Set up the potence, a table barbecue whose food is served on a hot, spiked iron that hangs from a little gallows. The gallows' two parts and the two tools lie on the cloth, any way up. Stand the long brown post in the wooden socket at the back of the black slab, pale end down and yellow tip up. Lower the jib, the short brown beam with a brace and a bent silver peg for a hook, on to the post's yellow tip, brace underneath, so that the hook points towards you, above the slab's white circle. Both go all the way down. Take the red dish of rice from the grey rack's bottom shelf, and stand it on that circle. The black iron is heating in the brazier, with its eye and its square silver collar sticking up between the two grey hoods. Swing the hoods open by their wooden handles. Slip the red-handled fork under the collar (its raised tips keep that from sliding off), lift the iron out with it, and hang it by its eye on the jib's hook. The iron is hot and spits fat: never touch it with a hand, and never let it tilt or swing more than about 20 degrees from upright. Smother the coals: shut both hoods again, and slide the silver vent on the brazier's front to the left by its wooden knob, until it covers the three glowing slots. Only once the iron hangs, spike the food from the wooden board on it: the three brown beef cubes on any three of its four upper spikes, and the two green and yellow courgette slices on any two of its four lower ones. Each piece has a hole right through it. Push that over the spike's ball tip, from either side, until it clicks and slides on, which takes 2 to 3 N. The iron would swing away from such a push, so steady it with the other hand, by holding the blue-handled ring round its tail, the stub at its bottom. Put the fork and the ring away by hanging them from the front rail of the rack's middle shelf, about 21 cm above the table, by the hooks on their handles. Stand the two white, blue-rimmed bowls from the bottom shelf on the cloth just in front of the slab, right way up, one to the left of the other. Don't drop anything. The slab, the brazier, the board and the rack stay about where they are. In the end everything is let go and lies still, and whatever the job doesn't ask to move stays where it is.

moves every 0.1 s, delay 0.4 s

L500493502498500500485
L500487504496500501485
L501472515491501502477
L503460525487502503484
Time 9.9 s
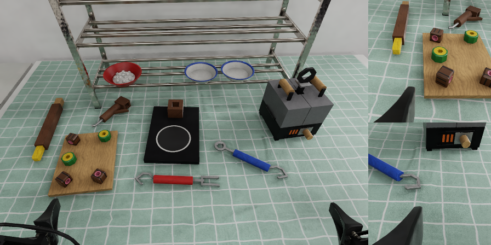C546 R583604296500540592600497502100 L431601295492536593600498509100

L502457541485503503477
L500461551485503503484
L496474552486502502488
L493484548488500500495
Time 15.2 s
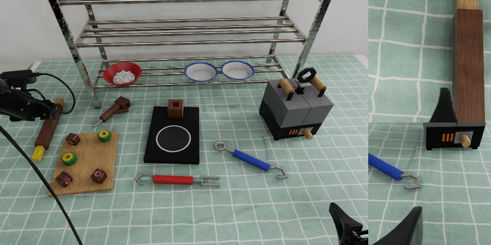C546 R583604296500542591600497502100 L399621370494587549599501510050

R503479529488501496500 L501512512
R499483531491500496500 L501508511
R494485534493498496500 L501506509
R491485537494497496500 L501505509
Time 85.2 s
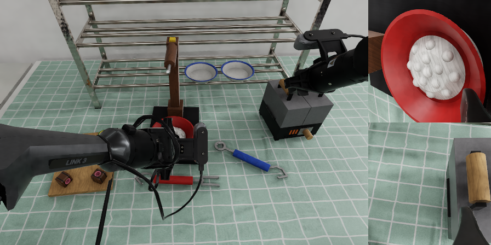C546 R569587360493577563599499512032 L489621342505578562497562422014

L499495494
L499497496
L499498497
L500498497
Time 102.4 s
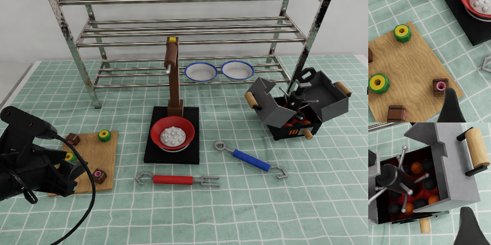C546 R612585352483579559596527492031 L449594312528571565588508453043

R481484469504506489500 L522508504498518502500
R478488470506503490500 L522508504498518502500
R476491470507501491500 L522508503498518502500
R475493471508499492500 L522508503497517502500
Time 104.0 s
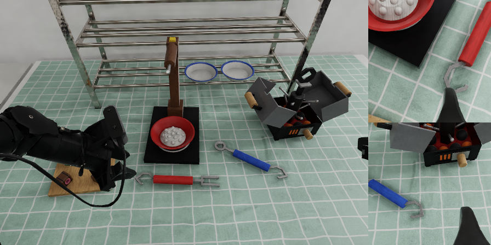C546 R582581311500566575600502498031 L470611321551582525535506407043

R500495502504500499500 L514505498497514502500
R500495502503500499500 L512504498498513502500
R501496502 L510504497498512501500
R500498501 L509503496498511501500
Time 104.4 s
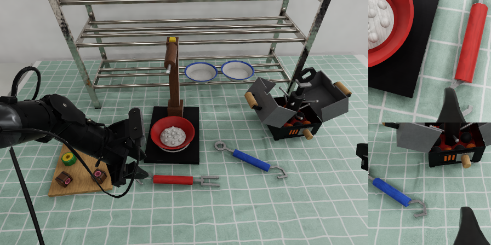C546 R581581310499563577600502500031 L476616323552585512516504401043

R500498501 L507501495498508501500
L507501496498508501500
L508501496498509501500
L507501496498508501500
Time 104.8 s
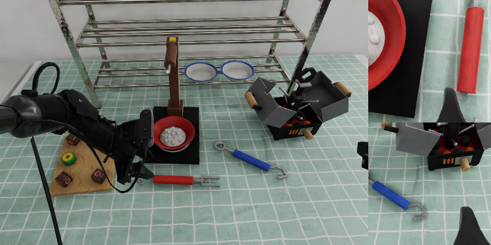C546 R581580311500562579600501499031 L479618324551586506506503400043

L505500495499506501500
L503498495499505500500
L502497495499504500500
L502497495499504500500
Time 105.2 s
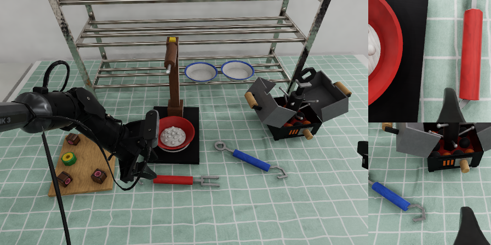C546 R581580311500561579600501500031 L481619325550586502501502400043

L502497495499503500500
L502498496
L501499497
hold
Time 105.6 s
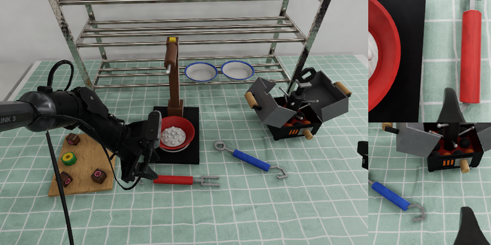C546 R581580311500561579600501500031 L481619324550587501499502400043

hold
hold
hold
R497499504501500503506 L502502500
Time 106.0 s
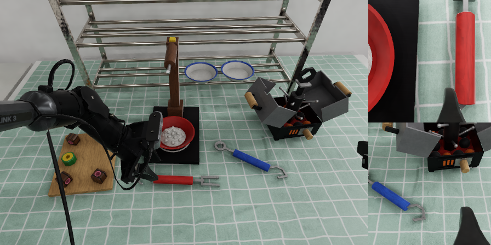C546 R581580311500561579600501500031 L481619323550587499497501400043

R494497508502501505506 L504506500
R488494516505502511500 L508513500
R484492523506504516500 L511519501500500500500
R479491528507504520500 L513524501
R475491529507504523500 L513526500
R473490529507504524500 L511523500
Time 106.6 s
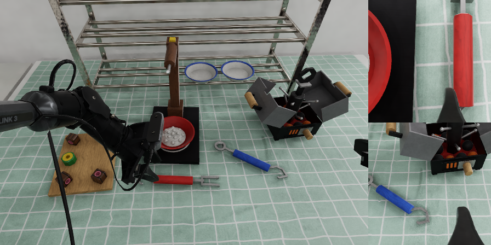C546 R580579313497559580600506499036 L482620323550587499495501400043

R472490528507503524500 L509520500
R472491526506503524500 L506514500
R472492524505502524500 L504511500
R472492522504502525500 L502507500
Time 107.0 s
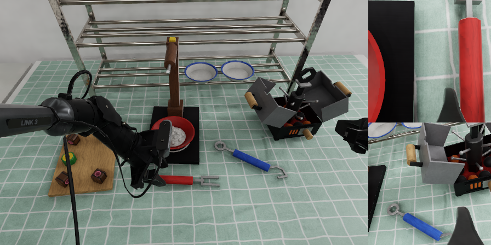C546 R572576322488551585596528497036 L486627323550587498494501400043

R471492520503502525500 L501505500
R471492519503501525500 L500504499
R471493517502500525500 L500504499
R471494515502499525500 L500504500499498500460
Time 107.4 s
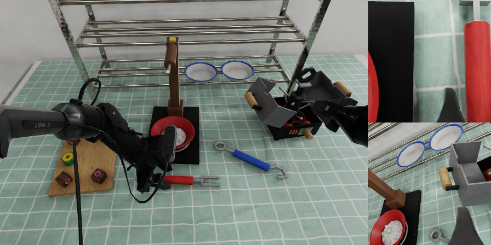C546 R562574330478541588585552497036 L488629323550587498494501400043

R470494514502498525500 L499504499499498500460
R468494512502497524500 L499501500499499500472
R468495510501497524500 L499497500499499500481
R470496508500497524500 L499490499499499500481
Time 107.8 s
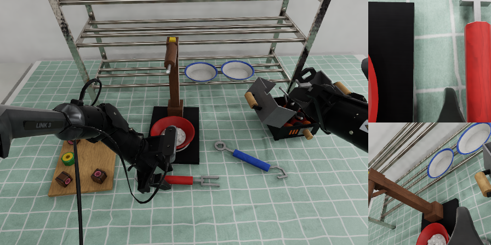C546 R553573336470533590567574496036 L488630323550587498494501400028

R471496507499498525500 L499483499500500500481
R480497505499498517500 L499484500
R482497504499498516500 L499482501
R483498503499498515500 L499481502
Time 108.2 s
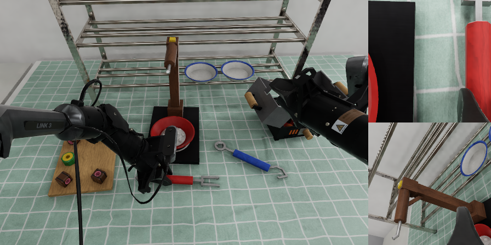C546 R542571339460522589545589498036 L488630323550587498495501400019

R482499502499497514500 L499481501
R487499501500498510500 L499484502
R489499500500498509500 L499488502
R490500500499498508500 L499490502
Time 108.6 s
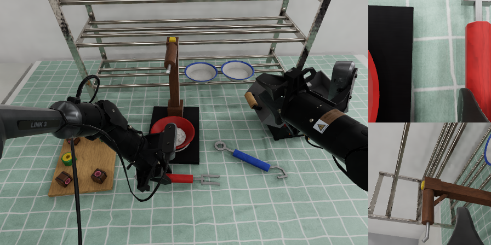C546 R536570341455514588527596498036 L488626323550587498495500400019

R490501500499498508500 L499490502
R490502500499498508500 L499490502
R489501500499498508500 L499490502
R490501500499498508500 L499490502
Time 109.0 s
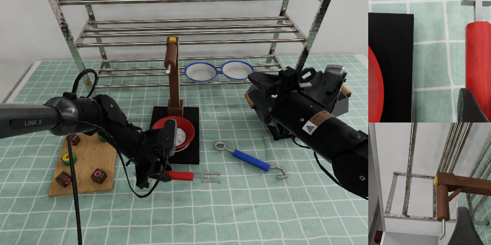C546 R532569341453509588516599498036 L488624323550587498495500400019

R493501500499499505500 L499491502
R496501500499499503500 L499492502
R498501500 L499493503
R499502500 L499493503
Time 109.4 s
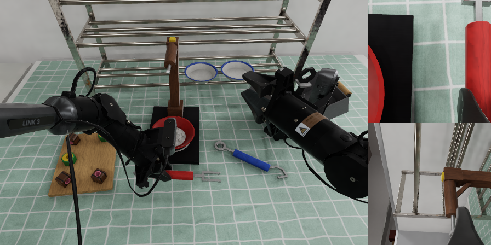C546 R529569341451506587508600497036 L488623323550587497495500400019

R498502500 L499494502
R498502499 L499496501
R498501499
hold
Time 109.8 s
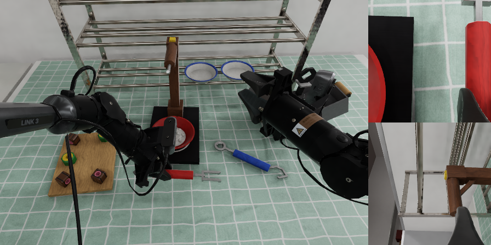C546 R528569341450505587505600497036 L488622323550587498495501400019

hold
hold
R491500499499498507500 L500498500499497499490
R483500498498497515500 L501496500498494498490
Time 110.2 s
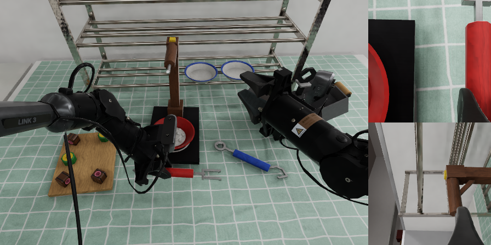C546 R528569341450505586505600497036 L488621323550587498494501400019

R477499497497495521500 L503490500497489495490
R476498496497495524500 L505486498495485492490
R479498495496495523500 L507483498494481490490
R480497495496495522500 L507481499493479489490
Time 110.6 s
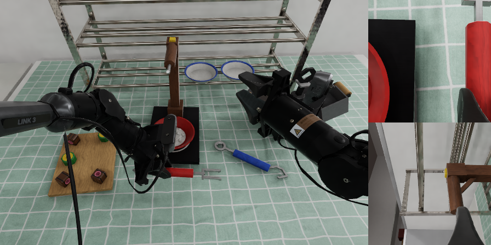C546 R525570341448503585499600496036 L488620323550587499496501400019

R486497496497496518500 L506480500493478488490
R491497497498497514500 L505480500493478488490
R496498499499499508500 L505481501493479488490
R500498500499500504500 L504481501492479488490
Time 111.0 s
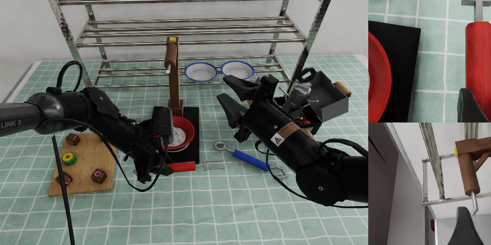C546 R516570339443493582476597491036 L490614322557582503512495401019

L503481502492479488490
R502499501 L501481502491479488490
R502499501 L500481503491479487490
R502499501 L500481503491479487490
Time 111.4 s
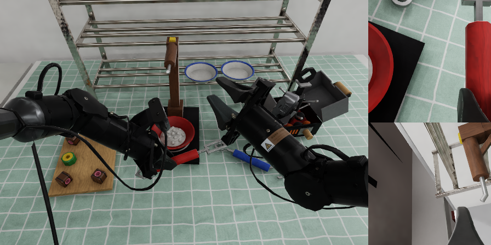C546 R513569338441488580466593489036 L493607321566574511532485407019

R502499501 L500481504490479487490
L500481504490480487490
L499482504489481486490
L498482504489481486490
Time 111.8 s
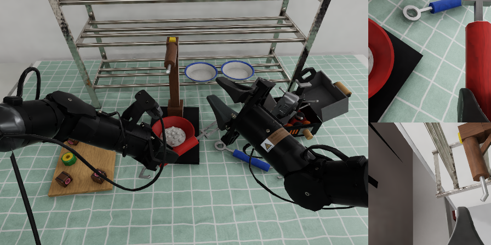C546 R514569338442488580465593489036 L494600321572567519549472417019

L498482505489481486490
L498482506488482486490
L499481507487483486490
L500481508487484485490
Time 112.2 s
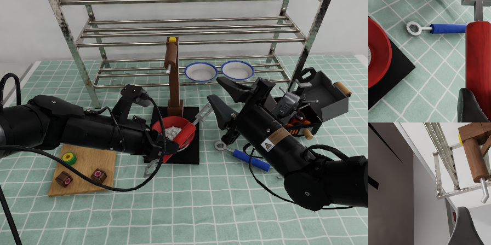C546 R514569338442488581465593489036 L495593321576558527558456432019

L503480508486486485490
L505479509485487485490
L508477510484489485490
L510474512483490485490
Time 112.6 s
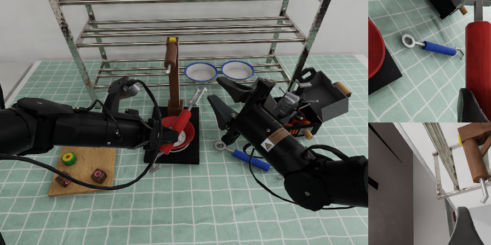C546 R514569338442488581465593489036 L496586323579551534561439450019

L514474513482492485490
L517476512481495485490
L519480510481497487490
L518484509482499489490
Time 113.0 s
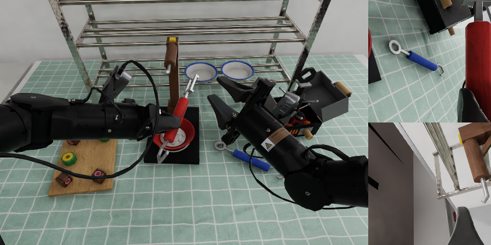C546 R514569338442488581465593489036 L497578326581544538556423470019

L516488507485499492490
L514492505487500494490
L512495504489500496490
L510497504491501497490
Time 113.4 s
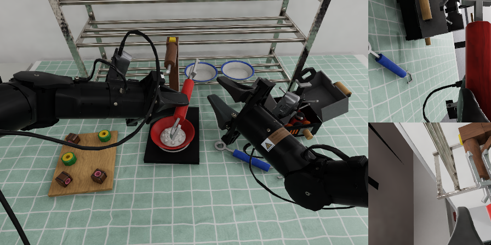C546 R514569338442488581465593489036 L503569330586538534544411489019

L509498503492501497490
L508498503493501497490
L509498503493501497490
L509498503493500498490
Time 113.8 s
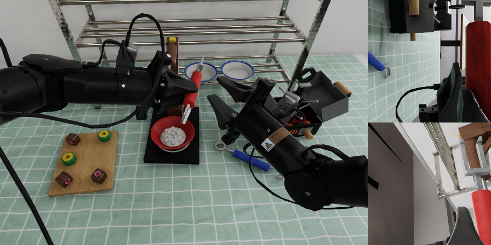C546 R514569338442488581465593489036 L506565332588537531538408501019

L507500502495500499490
L504502501
L503504501
L503504501
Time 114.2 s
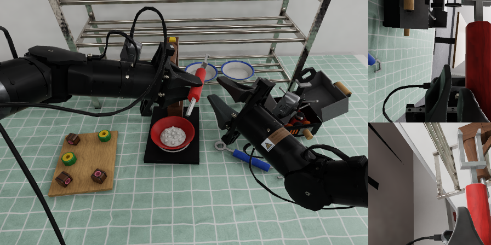C546 R514569338442488581465593489036 L508563333589536528535407508019

L503504501
L502504501
L502503500
hold
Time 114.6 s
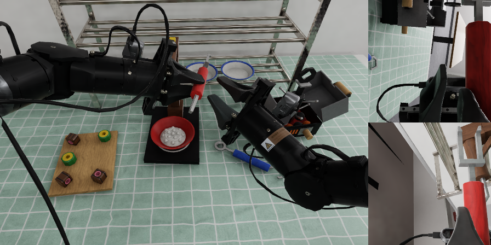C546 R514569338442488581465593489036 L509562333589536527534407510019

hold
hold
hold
hold
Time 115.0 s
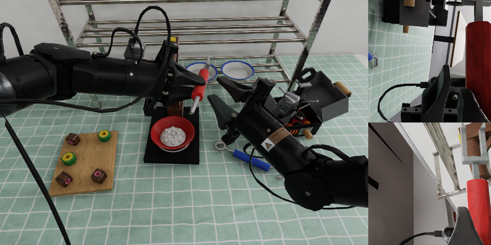C546 R514569338442488581465593489036 L509563333589536527535407511019

R499500503
R498500505
R494499510
R491501513
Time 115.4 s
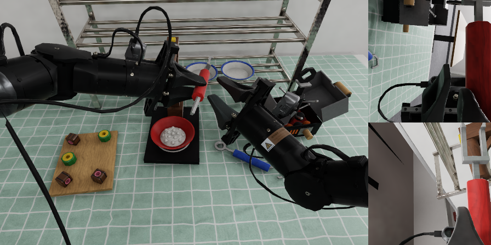C546 R514569338442488581465593489036 L509563333589536527535407510019

R493504512
R493505511
R493506511
R493505511
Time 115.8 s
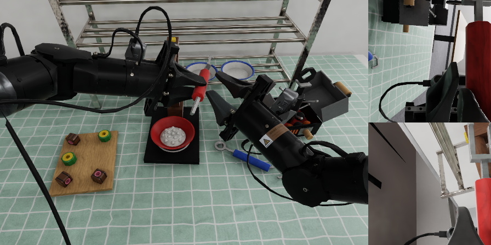C546 R512567340442486580463592490036 L509563333589536527535407510019

R494506509
R495506509
R495506509
R495505509
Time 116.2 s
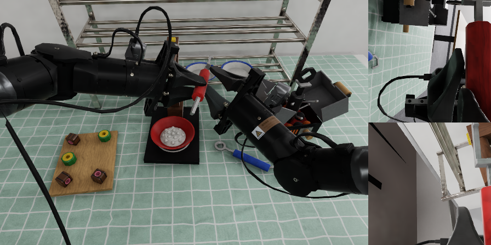C546 R510566344442486580463592489036 L509563333589536527535407510019

R495505507
R496506506
R498507504
R499507503
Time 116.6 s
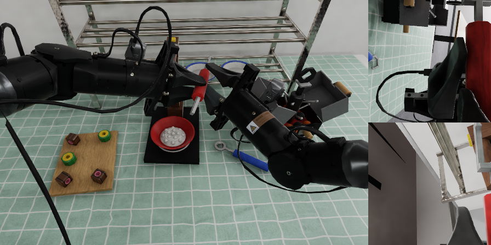C546 R509566346442486580463592489036 L509563333589536527535407510019

R499507503
R499507502
R499507502499500498464
R499505502500500499464
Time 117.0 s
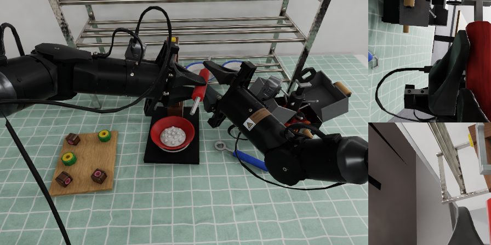C546 R508566347442486580463592489036 L509563333589536527535407510019

R500502501500500499478
R501501501500500500481
R501501501500500500481
R501500501500500500481
hold
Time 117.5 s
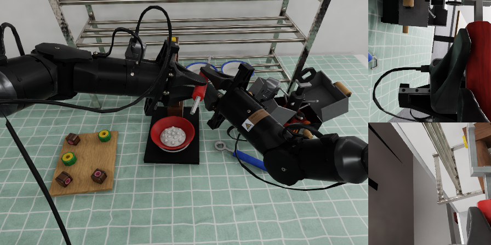C546 R507567347442488580465593488020 L509563333589536527535407510019

hold
hold
hold
L500500500500501500514
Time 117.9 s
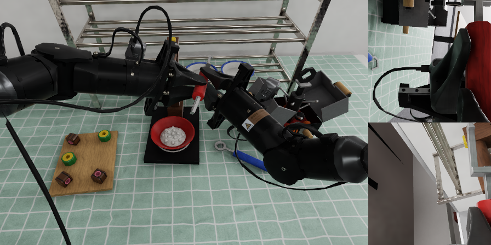C546 R507567347441488580465593488020 L509563333589536527535407510019

L500500500500501500512
L500500500500501500510
R499500498
R498500498
R498500498
R498499498 L494498500
R499500498 L489496499
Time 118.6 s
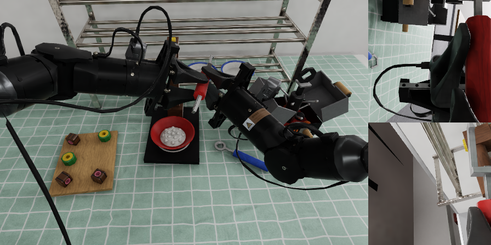C546 R508568348442488581465593488020 L510563333590536526535407510030

L479493495501499501500
L471490491
L466495485502498506500
L464503482503497510500
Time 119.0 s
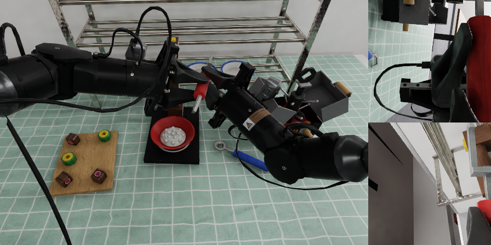C546 R508568348442488581465593488020 L508563333590536526535407510030

L464513480505496516500
L463519480506495519500
R505501500501502496490 L461521482507494521500
R510503501501504492490 L459522485508492522500
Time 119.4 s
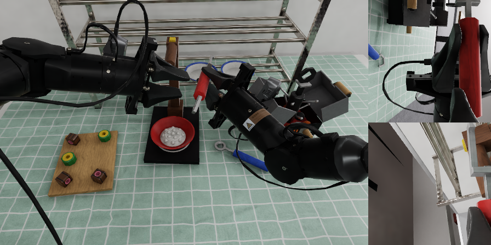C546 R508568348442488581465593488020 L499561330587540529539408507030

R510502501501503493490 L471515492506493515500
R516504502501505489490 L470514493507493515500
R523507503501507485490 L466515491508492516500
R519506503501506487490 L472511493506493512500
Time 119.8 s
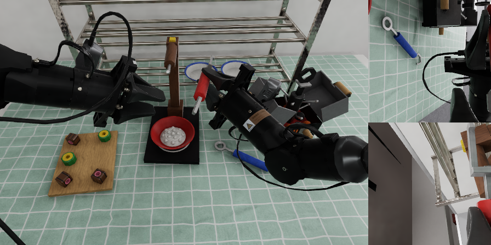C546 R509569347442490581468594489020 L487567323576555534558419501030

R522508502501506485490 L469511493507493514500
R526510501501506482490 L465512493508493516500
R521507501501505485490 L471509495507493513500
R523509500500505484490 L468509494508493514500
